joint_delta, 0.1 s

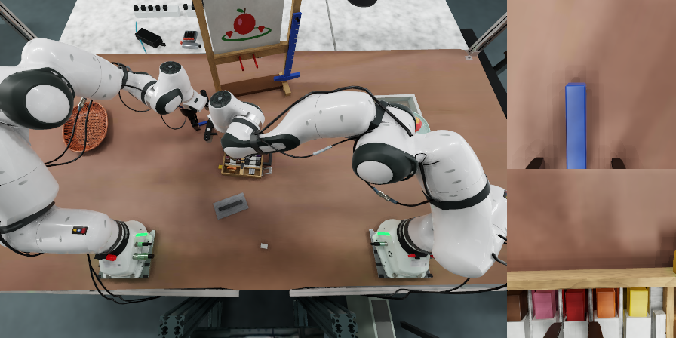R joints 48 54 16 -72 -15 124 -16, 376 120 39, 0 -1 -100, 99 -10 0, 19. L joints -3 31 -19 -121 21 149 32, 530 306 15, 0 0 -100, -94 -33 0, 47. Camera -58 18 928, 36 1 -93, 0 -100 -1

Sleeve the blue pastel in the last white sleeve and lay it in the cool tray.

R498484503492503491500501 L500500500500500500500499
